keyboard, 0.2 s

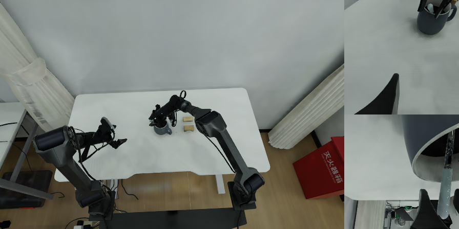R -131 973 550, -66 75 -10, 13 -1 -99, 37. L -289 912 445, 58 66 48, 65 -1 -76, 99. Camera 1079, -1 85 52, 100 1 0

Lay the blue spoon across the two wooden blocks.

R> a1 x5
